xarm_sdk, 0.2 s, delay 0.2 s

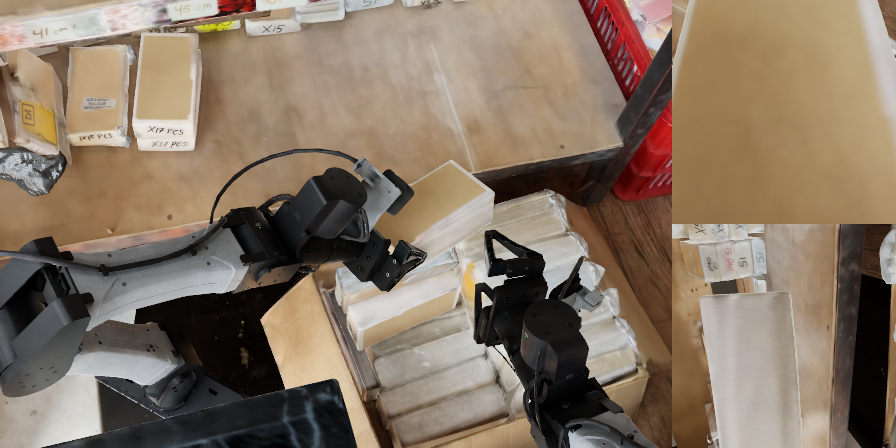R 309 1 372, 70 63 -32, -29 -16 -94, 97. L 295 130 363, 63 -47 -62, -40 -88 25, 92. Camera -119 -2 1261, 39 21 -90, 47 -88 0
right.set_servo_cartesian([309.2, 1.5, 372.4, -108.9, 4.3, -49.6])
right.set_gripper_position(841)
left.set_servo_cartesian([294.6, 129.5, 362.6, 158.0, -48.2, -8.0])
left.set_gripper_position(800)

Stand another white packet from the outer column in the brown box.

right.set_servo_cartesian([308.6, 2.3, 372.7, -108.9, 4.4, -49.3])
right.set_gripper_position(844)
left.set_servo_cartesian([295.3, 129.1, 364.0, 157.9, -48.4, -8.3])
left.set_gripper_position(602)
